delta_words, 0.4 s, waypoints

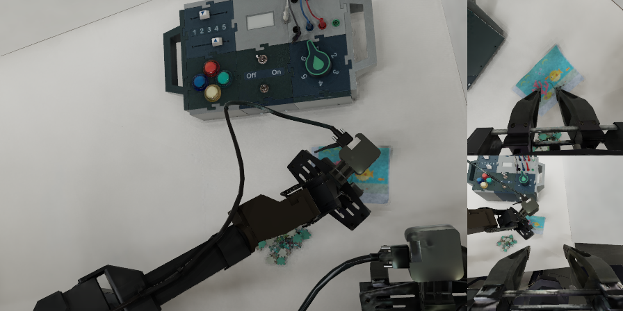R 57 612 -81, -6 86 50, 99 1 11, 68. L -47 833 16, 22 95 21, 69 -1 -72, 30. Camera 859, -29 95 7, 96 29 0

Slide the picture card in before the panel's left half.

R right 0 L right 6 down 7 away 4 tipaway 1 tipright 1 close 1
